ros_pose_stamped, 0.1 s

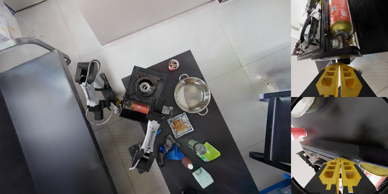R 304 8 96, 31 31 -90, -60 -67 -44, 0. L 59 141 60, 74 -16 -65, -61 -57 -56, 0. Camera 180 -14 1217, 6 9 -99, 90 -44 1
right_pose: {position: {x: 0.3043, y: 0.0084, z: 0.0955}, orientation: {x: -0.910, y: 0.350, z: -0.089, w: 0.205}}
right_gripper: {position: 0.0000}
left_pose: {position: {x: 0.0591, y: 0.1407, z: 0.0605}, orientation: {x: -0.790, y: 0.448, z: -0.398, w: 0.127}}
left_gripper: {position: 0.0000}

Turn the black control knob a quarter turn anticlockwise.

right_pose: {position: {x: 0.3042, y: 0.0082, z: 0.0953}, orientation: {x: -0.910, y: 0.350, z: -0.089, w: 0.205}}
left_pose: {position: {x: 0.0666, y: 0.1468, z: 0.0608}, orientation: {x: -0.780, y: 0.451, z: -0.409, w: 0.146}}
